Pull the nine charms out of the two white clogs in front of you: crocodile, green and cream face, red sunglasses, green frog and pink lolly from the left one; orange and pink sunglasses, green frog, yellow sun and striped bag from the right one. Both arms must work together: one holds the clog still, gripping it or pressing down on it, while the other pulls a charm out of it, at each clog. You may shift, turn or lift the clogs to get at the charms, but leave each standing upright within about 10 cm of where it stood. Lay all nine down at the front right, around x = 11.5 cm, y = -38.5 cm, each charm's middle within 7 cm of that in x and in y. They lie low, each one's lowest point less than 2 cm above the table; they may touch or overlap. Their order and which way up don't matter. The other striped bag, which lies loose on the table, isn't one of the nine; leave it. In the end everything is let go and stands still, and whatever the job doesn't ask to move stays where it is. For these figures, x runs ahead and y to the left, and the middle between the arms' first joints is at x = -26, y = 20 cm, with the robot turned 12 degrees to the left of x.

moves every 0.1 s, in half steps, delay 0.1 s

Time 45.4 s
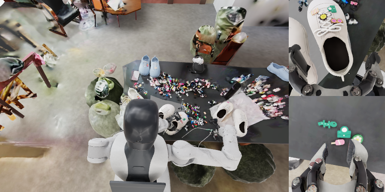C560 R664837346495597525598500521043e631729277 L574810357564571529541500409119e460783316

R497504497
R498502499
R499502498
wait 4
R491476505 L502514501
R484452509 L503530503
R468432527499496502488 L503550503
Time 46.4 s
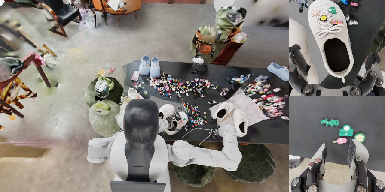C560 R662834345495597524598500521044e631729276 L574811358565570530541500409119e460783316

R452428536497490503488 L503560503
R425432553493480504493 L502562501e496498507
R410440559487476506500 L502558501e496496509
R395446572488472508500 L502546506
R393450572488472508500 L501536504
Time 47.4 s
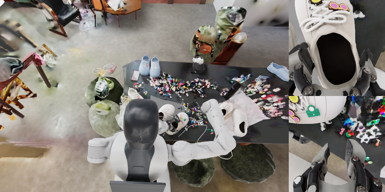C560 R615811373480597490579523557033e627732302 L576827359565570529540500409097e460783317

R404494565486472508500e452490614 L498502501500500500460e493492519
R420508550489480505500
R439516541492486500500
R455524525496492499500
R464528514
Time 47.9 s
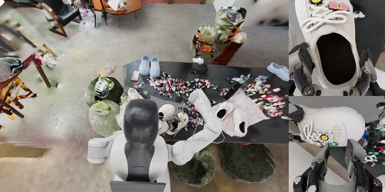C560 R595814385478595478567531567033e618732323 L576827359565570529540500408097e459782318

R483516505e490488515
R496504501e496484507
R505496503
R501496504
hold
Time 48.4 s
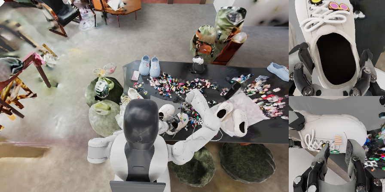C560 R593816385479595477567531567033e616732326 L576827359565570529540500408097e459782318

hold
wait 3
R507502496501502502500
R512504492
R508514492
R497526490e499490502
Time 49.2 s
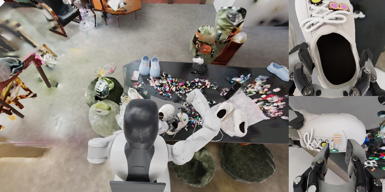C560 R594816385477595478567531567033e617732325 L576827359565570529540500408097e459782318

R495530489e497488505
R498524492
R497518495
R496518493
R497512495499500498467
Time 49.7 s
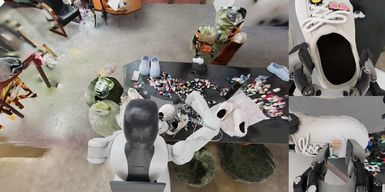C560 R593822383477595478567532567033e616731326 L576827359565570529540500408097e459782319

R499506496499500498467e499492502
R499502498500500500481
R504502501500500500487
R502502499500500500487
R502502499499502498487
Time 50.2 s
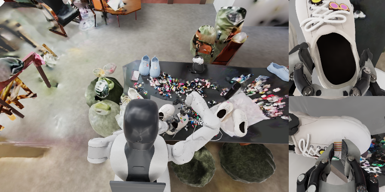C560 R593822383477595478567532567013e616730327 L576827359565570529540500409096e459782319

R503490505
R505480509
R507452519
R509428527
R502450524
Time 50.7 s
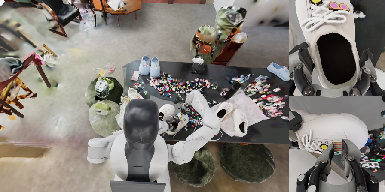C560 R594814385478595477568532566013e616728327 L576827359565570529540500409096e459782319

R499484513e495482505
Re497488503
hold
hold
hold
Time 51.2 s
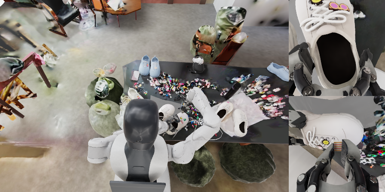C560 R594812387478595478568531566013e617725325 L576827359565570529540500409096e459782319

hold
R523496484502504499490
R546492469506506498490
R574496453511518495490
R582498445517528493490
R596512433519532493490
R602524427521532494490
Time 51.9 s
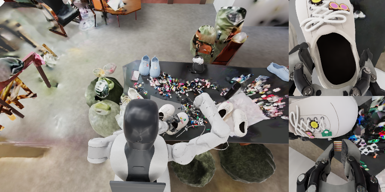C560 R610812377480598490579522558013e625726309 L576827359565570529540500409096e459782319

R607536421521534492490
R605540422521536492490
R603544422521532494490
R603546422519530493490
R592552427515530494490
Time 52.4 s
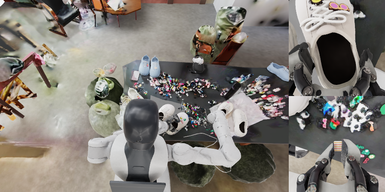C560 R638821359489598516593505535013e631732279 L576827359565570529540500409096e459782319

R580556437515528494490
R559558451507516496490
R539562460500506500490e504488514
R521548480e507486527
R511540480
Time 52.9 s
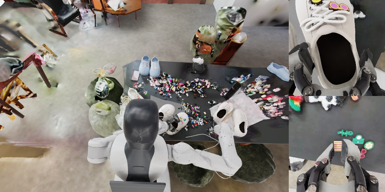C560 R655835348495596526598499521013e630733270 L576827359565570529540500409096e459782319

R504522491498500501519
R500508494498500501519
R499502498498500501515
hold
hold
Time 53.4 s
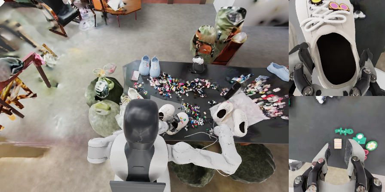C560 R655838347495597525598500521031e630732272 L576827359565570529540500409096e459782319

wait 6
R493474504
R484450509
R466426526503494505508
R449418532503488510508
R424420547502478514505
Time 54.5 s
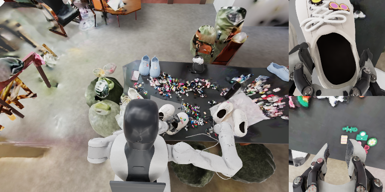C560 R648826349490597522597504525038e630732270 L576827359565570529540500409096e459782319

R404426557499470519500
R391436565500464523500
R390442567498462523500
R394462562496462524500
R399474563498464523500
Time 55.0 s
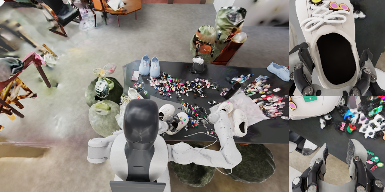C560 R620811364464592512581525553039e631731281 L576827359565570529540500409096e459782319

R417502545496474516500
R429524536496482509500
R446532523497490505500
R460530515e496514524
R483518505e498514507
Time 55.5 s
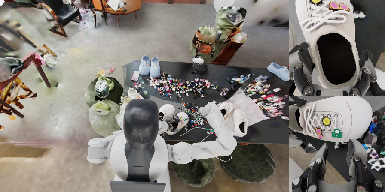C560 R604814372454589504570533564039e630730296 L576827359565570529540500409096e459782319

R491506498
hold
hold
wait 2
R494514500502506499500
R487526499502510499500
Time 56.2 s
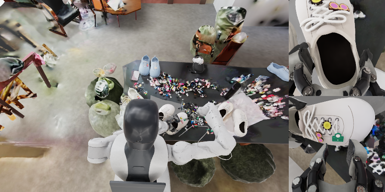C560 R602816373455589506571532563039e630731297 L576827359565570529540500409096e459782319

R484528496
R487524497
R490520501
R492516500
R496508501498500501460
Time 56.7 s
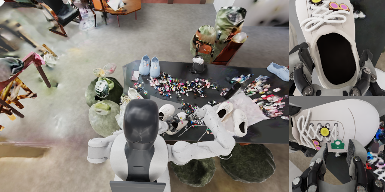C560 R599822372455589507572532561039e630732297 L576827359565570529540500409096e459782319

R498504501500500500460
R498502501500500500475
R498500501500500500476
R500500500500500500476
R500502500500500500476
R504490501
R510478499
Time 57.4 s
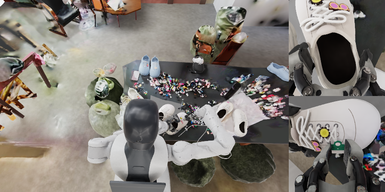C560 R599822372455589506572532561025e630732297 L576827359565570529540500409096e459782319

R523450500
R532428502
R521450507
R506482509
hold
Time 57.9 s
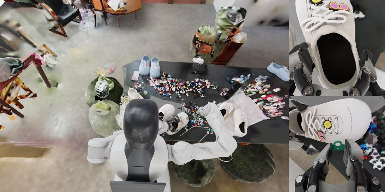C560 R604812372455589506572532561025e630731293 L576827358565570528540500408096e459782318

hold
R522494490502502499490
R544490478501504498490
R567492465502512491490
R576494461503518487490
R590504451504522484490
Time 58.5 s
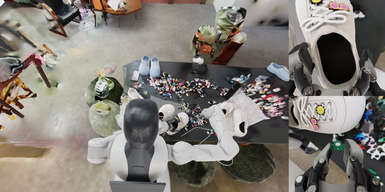C560 R616812366461591510578528556025e631730285 L576827358565570529540500408096e459782318

R599512446504522484490
R606522440504524484490
R606530440504526484490
R607538436502526483490
R607540436502524485490e496482468
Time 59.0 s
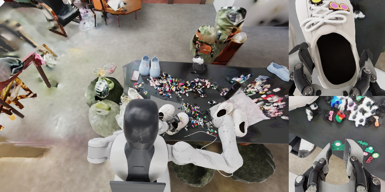C560 R643818352478595521591512538025e630730271 L576827358565570529540500408096e459782318

R603542437502522485490e496480478
R604546433498522484490
R584548444499520488490
R570552454501516489490
R549552466500508494490
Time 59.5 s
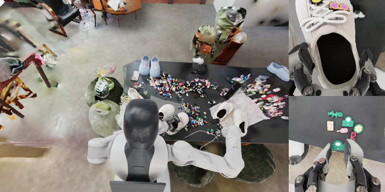C560 R666829339494596526598500522025e630728268 L576827358565570529540500408096e459782318

R533552475
R517542485
R511532489
R505516495498500501516
R501506496498500501516
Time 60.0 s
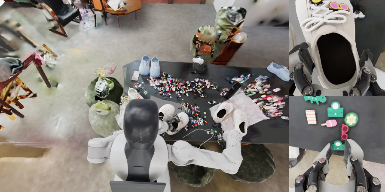C560 R671838336495596526598500521025e631729273 L576827358565570529540500408096e459782318

R499500498500500500513
hold
hold
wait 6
R493476506
R484450510
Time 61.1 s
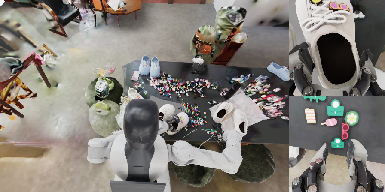C560 R670838335495597525598500521039e631729272 L576827358565570529540500408096e459782318

R464432526501498502500
R443426536497494505500
R417432552496488507500
R401438562494486508500
R389446565492484510500
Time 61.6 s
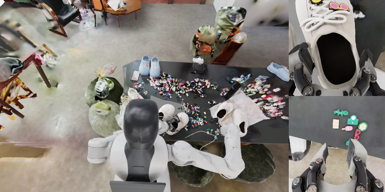C560 R654821343490598518596505526039e630728268 L576827358565570529540500408096e459782318

R384450569490482511500
R381458567490482511500
R380462570490482511500
R381472567489482511500
R378478570489480511500
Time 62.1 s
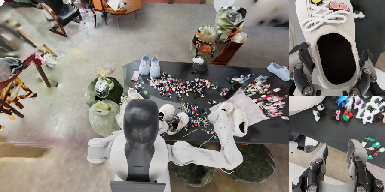C560 R627812357479598506592517536039e631729278 L576827358565570529540500408096e459782318

R385488566489480511500
R392494562490482511500
R410504549492486508500
R422510542493490506500e482528565
R441518526496496501500e485526543
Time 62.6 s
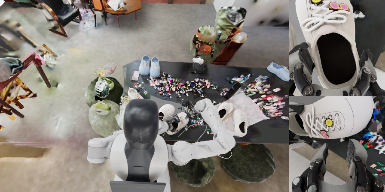C560 R601810372471595494584528547039e629732299 L576827358565570529540500408096e459782318

R450524515
R475514507
R490504503
hold
hold
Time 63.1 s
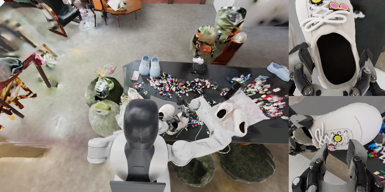C560 R593813375470595493583529548039e627736305 L576827358565570529540500408096e459782318

R495514497
R492528494
R492530492
R490526494
R491520496
R493516496
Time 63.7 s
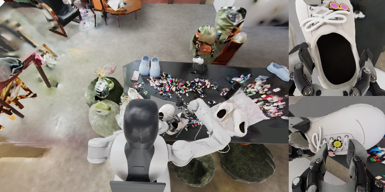C560 R591818374471595493583529548039e627737305 L576827358565570529540500408096e459782318

R496508499499500502460
R498504499499500502460
R498504499498500501475
R499504498500500500482
R499504498500500500482
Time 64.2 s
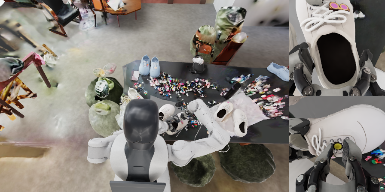C560 R591820374470595493583530547019e627737306 L576827359565570529540500408096e459782318

R499504498500500500482
R502492499
R505480503
R513450509
R520426513
R515448517
R505482511
hold
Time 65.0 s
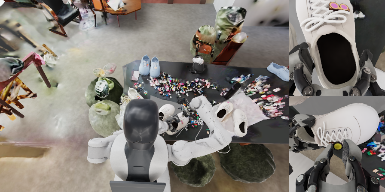C560 R594809376470595493583530547019e627735304 L576827358565570529540500408096e459782319

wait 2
R522494488501500498490
R543492476503502497490
R571492462507510494490
R581494455510514491490
R595506445512516491490
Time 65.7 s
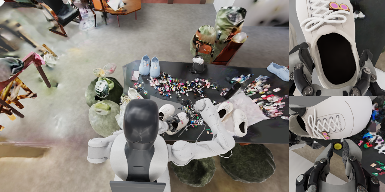C560 R606808369474596499586524544019e630732294 L576827358565570529540500408096e459782319

R604516439512516491490
R610530433511518489490
R608538433511518489490
R607546430510516489490
R608548432510516489490
